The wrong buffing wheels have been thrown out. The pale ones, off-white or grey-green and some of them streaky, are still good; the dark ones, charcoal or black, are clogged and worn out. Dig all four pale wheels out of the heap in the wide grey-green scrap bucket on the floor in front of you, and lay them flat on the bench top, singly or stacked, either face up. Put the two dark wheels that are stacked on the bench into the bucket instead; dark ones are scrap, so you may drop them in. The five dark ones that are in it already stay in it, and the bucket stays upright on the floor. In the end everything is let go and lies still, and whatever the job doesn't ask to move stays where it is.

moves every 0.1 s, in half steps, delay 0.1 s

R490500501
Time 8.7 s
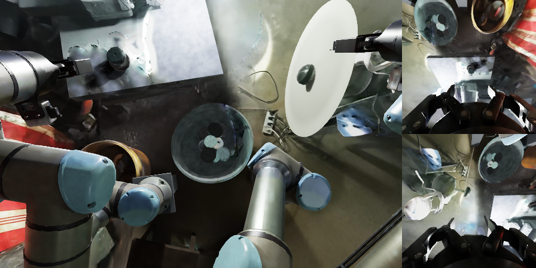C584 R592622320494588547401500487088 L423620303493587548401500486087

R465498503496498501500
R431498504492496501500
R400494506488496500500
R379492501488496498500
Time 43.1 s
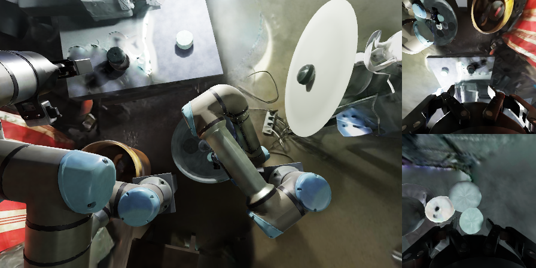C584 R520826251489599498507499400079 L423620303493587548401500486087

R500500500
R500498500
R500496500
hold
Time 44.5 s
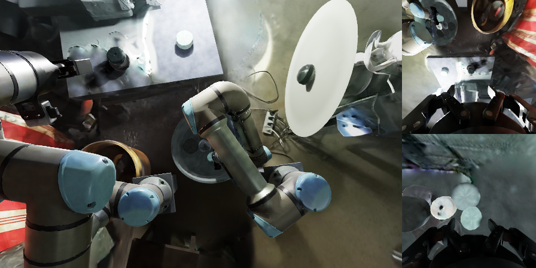C584 R521820252489599498507498400088 L423620303493587548401500486087

R501506496
R500506498
R498506498
R499506496
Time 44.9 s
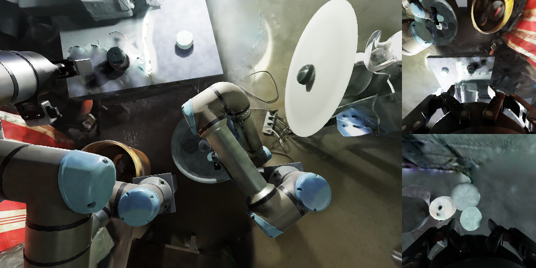C584 R521821251489599498507498400088 L423620303493587548401500486087

R499506496
R501506496
R500506498
R501506496
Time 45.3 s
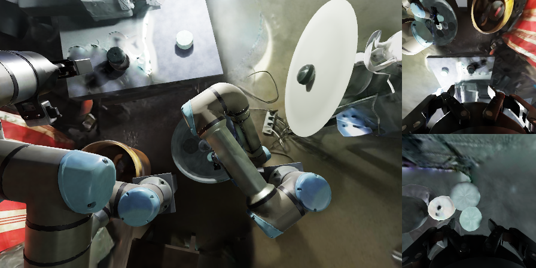C584 R521822251489599497507498400088 L423620303493587548401500486087

R500508498
R501508496
R500506498
R500506498
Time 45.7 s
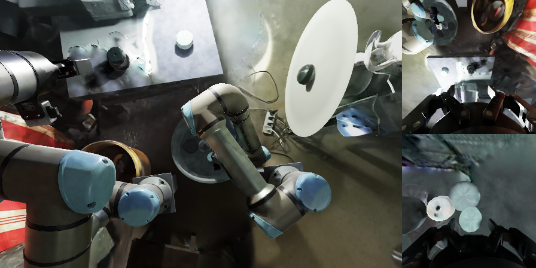C584 R520823251489599498507498400088 L423620303493587548401500486087

R500506498
R500506498
R500504498
R500506498
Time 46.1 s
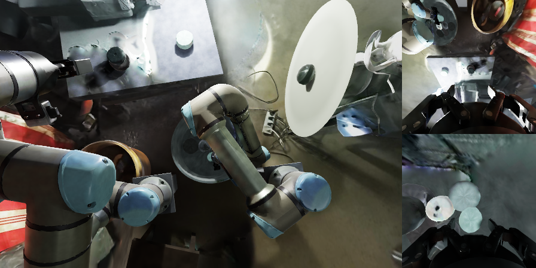C584 R520824251489599498507498400088 L423620303493587548401500486087

R500506498
R500508498
R500506498
R502506498
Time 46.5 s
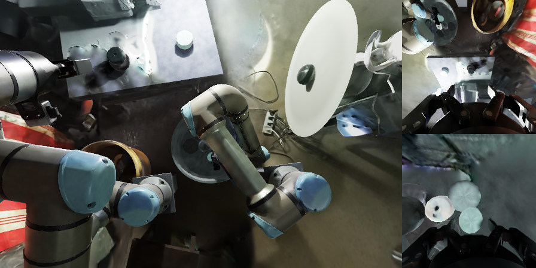C584 R520825251489599497507498400088 L423620303493587548401500486087

R503504496
R500506498
R500506500
R500506500
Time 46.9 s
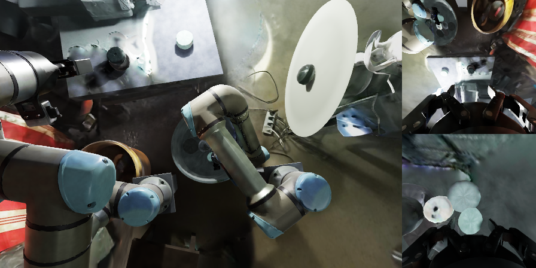C584 R520825251489599498507498400088 L423620303493587548401500486087

R502506498
R500504498
R500504498
R500506498
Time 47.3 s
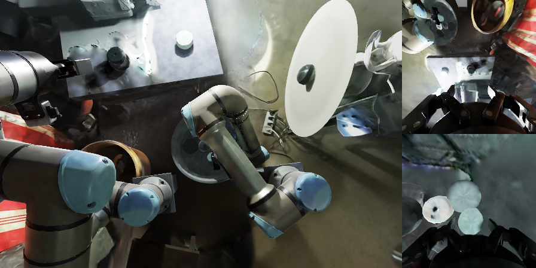C584 R520826251489599497507498400088 L423620303493587548401500486087

R500508498
R500508498
R500506498
R500506498
R500506498
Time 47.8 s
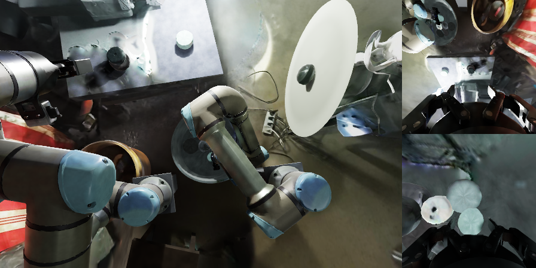C584 R520827251489599497507498400088 L423620303493587548401500486087

R500506498
R500506498
R502508498
R502508498
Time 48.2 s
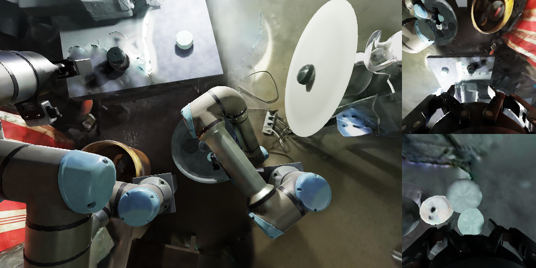C584 R520828251489599497507498400088 L423620303493587548401500486087

R502508498
R500506498
R500506498
R500506498
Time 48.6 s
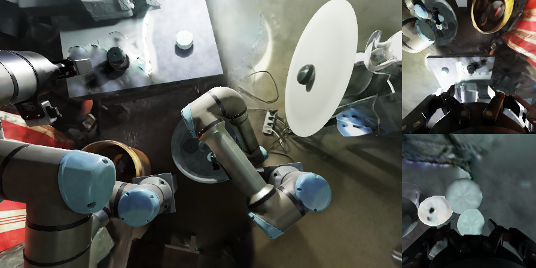C584 R520829251489599497507498400088 L423620303493587548401500486087

R500504498
hold
hold
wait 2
R502500498500500500460
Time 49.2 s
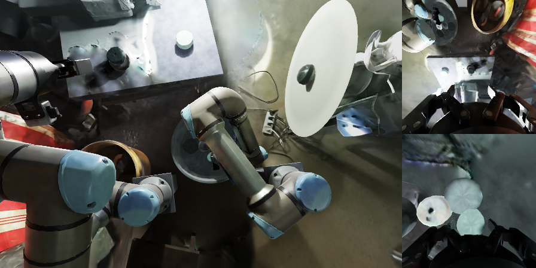C584 R520830251489599497507498400088 L423620303493587548401500486087

R502500498500500500460
R500500500500500500460
R500498500500500500460
R500498500500500500460
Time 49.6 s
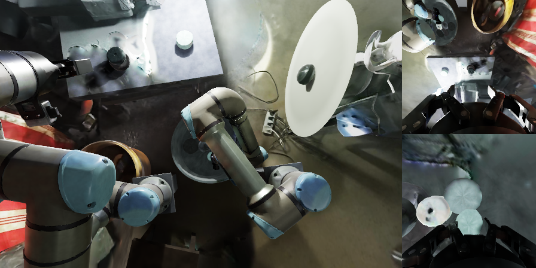C584 R520830250489599497507498400067 L423620303493587548401500486087

R500498502500500500460
R501466504500500500460
R505434505
R502394514500506500490
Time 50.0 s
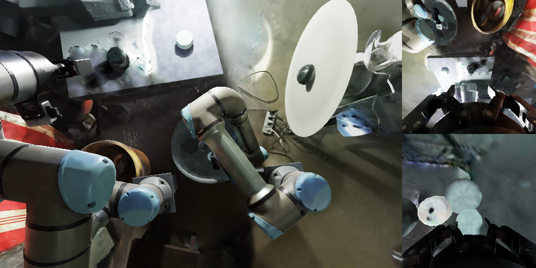C584 R520825250489599497507498400067 L423620303493587548401500486087

R495382523500514498490
R483372534498520498490
R481374538499522496490
R476374541498524498490
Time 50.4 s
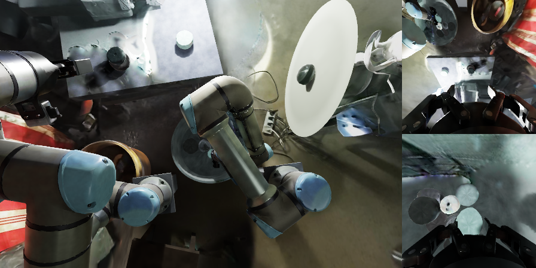C584 R518803255490599497497497400067 L423620303493587548401500486087

R478374541499524496490
R476376541499524496490
R476376543501524496490
R476376543501526496490
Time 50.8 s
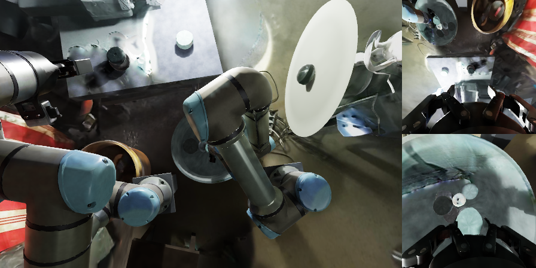C584 R514781263493600498481496402067 L423620303493587548401500486087

R476376543500528498490
R473376545501528496490
R471378546501530496490
R471378550501530496490
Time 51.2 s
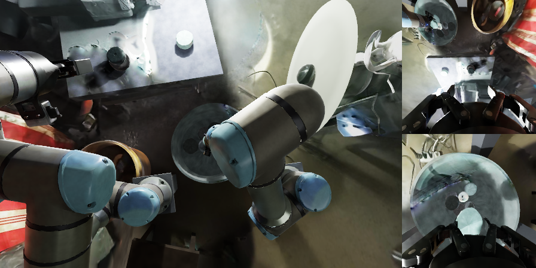C584 R509756272495600499462497408067 L423620303493587548401500486087

R473378549500530498490
R473378549500528498490
R473376551501528496490
R473378551501528496490
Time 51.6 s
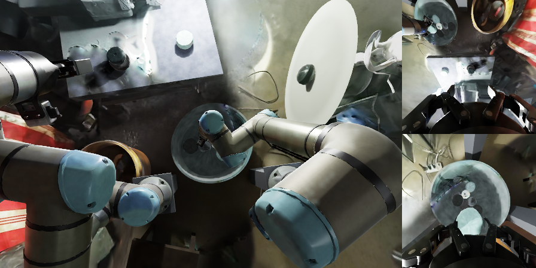C584 R505737279497600499448498415067 L423620303493587548401500486087

R473378549501530496490
R471378546500530498490
R471378548500530498490
R476396541500524498490
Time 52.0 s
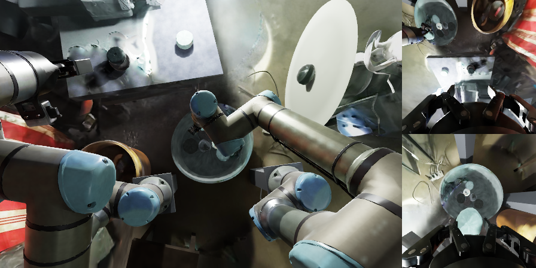C584 R500715288499600500433499426067 L423620303493587548401500486087

R481414534501520496490
R489454519500510498490
R493478509
hold
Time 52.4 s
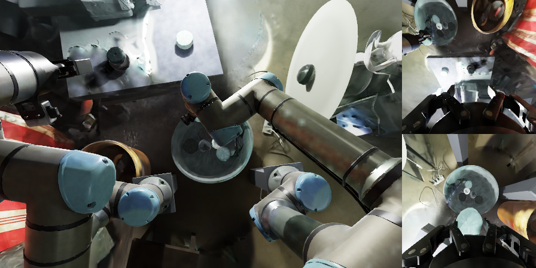C584 R498704292500600500427500432067 L423620303493587548401500486087

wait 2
R493498509
R473496533500506500490
R444494567500514500490
R415496599500520500490
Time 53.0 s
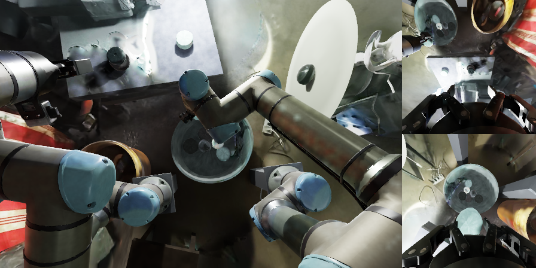C584 R494703298500600500424500435067 L423620303493587548401500486087

R394504622500524500490
R378516636500526500490
R371530641498530500490
R370542637498530500490
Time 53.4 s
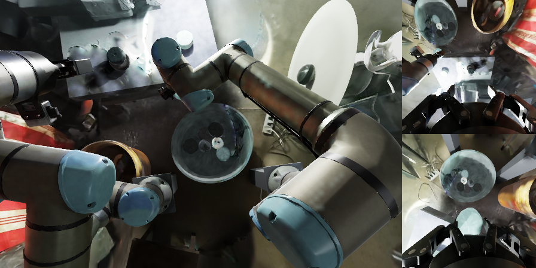C584 R473705321500600500415500448067 L423620303493587548401500486087

R377552628500530500490
R388560609500526500490
R407560590500522500490
R430552565498518500490
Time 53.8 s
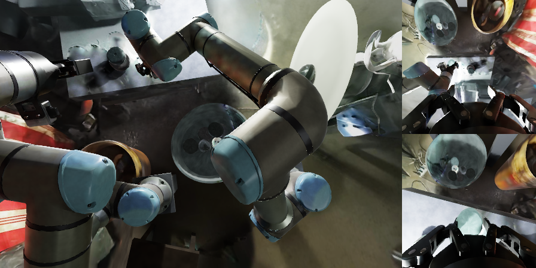C584 R453714343500600500407500463067 L423620303493587548401500486087

R456536538500512498490
R482518516
R494506501
R500502498
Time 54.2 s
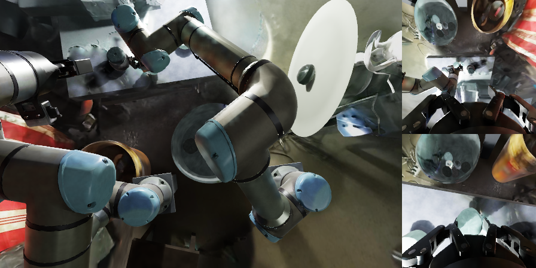C584 R447719348500600501405500468067 L423620303493587548401500486087

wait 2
R500504500
R500506500
R500508500
R500508500
R500508498
R500508498
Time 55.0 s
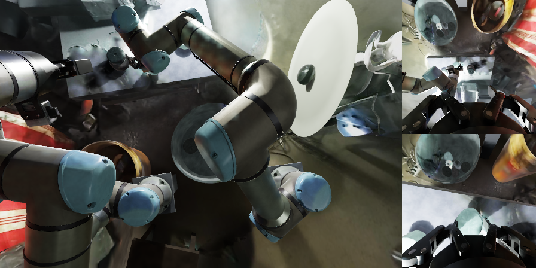C584 R447719348500600501405500468067 L423620303493587548401500486087

R500508498
R500508500
R500508500
R500508500
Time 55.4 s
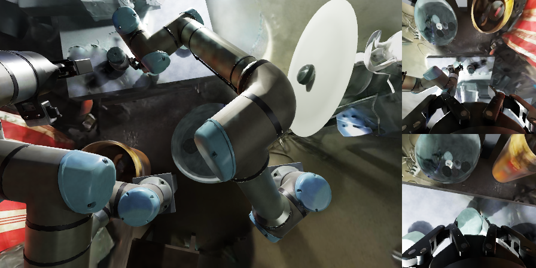C584 R447720347500600500405500468067 L423620303493587548401500486087

R500508500
R500508500
R500508500
R500508500
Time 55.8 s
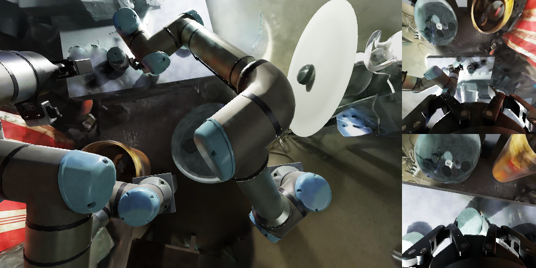C584 R447721348500600501405500468067 L423620303493587548401500486087

R500510498
R500510498
R500508498
R500506500
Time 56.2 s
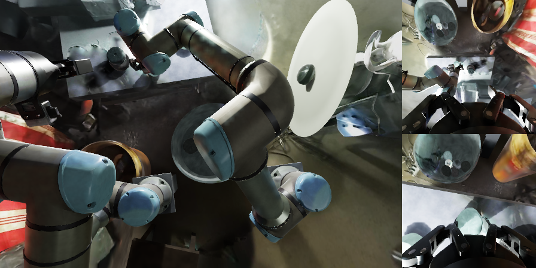C584 R447723347500600501405500468067 L423620303493587548401500486087

R500506500
R500508500
R500508500
R500508500
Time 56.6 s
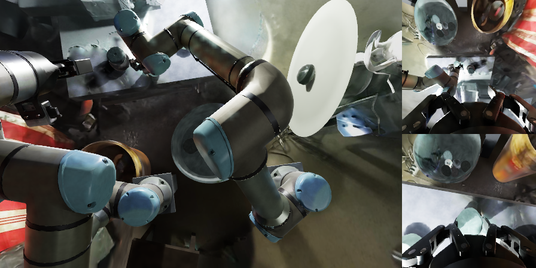C584 R447723348500600501405500468067 L423620303493587548401500486087

R500508500
R500508500
R500508498
R500508498
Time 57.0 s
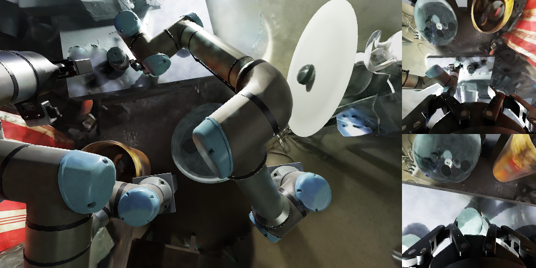C584 R447724348500600501405500468067 L423620303493587548401500486087

R500508498
R500510498
R500510498
R502512498
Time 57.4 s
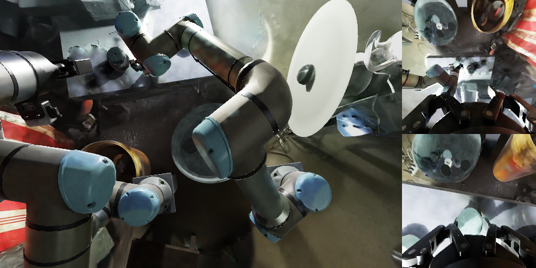C584 R447725348500600501405500468067 L423620303493587548401500486087

R500500500
hold
R500498500
hold
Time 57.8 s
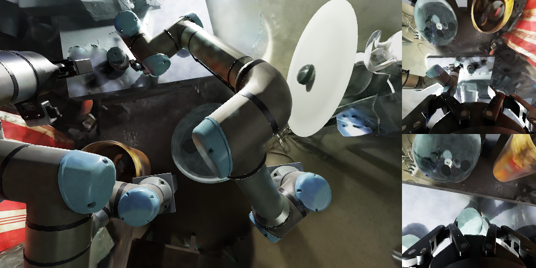C584 R447724348500600501405500468067 L423620303493587548401500486087

R500500500502500500522
R500500500502500500521
R500500500500500500521
R500498500500500500517
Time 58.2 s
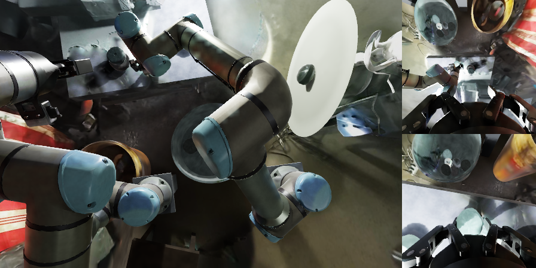C584 R447725348500600501405501468085 L423620303493587548401500486087

R500472500
R502450500
R514416484
R527408469
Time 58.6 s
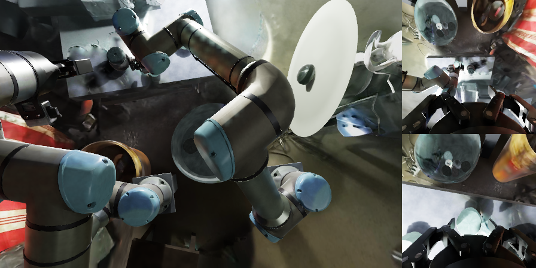C584 R448715346500600501405501468087 L423620303493587548401500486087

R541408451
R546416446
R541430451
R534442458
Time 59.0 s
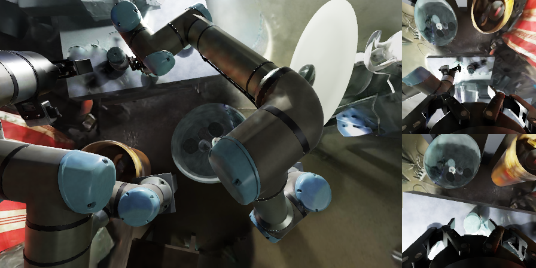C584 R455702338500600501405501468087 L423620303493587548401500486087

R519468478
R509486491
hold
hold
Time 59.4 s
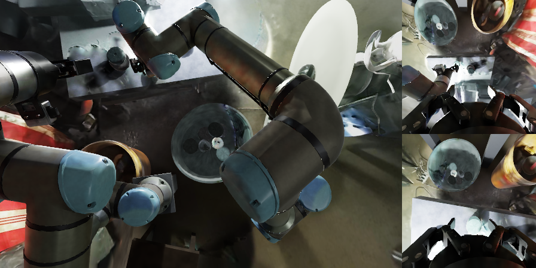C584 R457699335500600501405501468087 L423620303493587548401500486087

hold
R504506499
R514522488
R530546474500498500500
R548566458500496500500
R562582444500494500500
R577594428500492500500
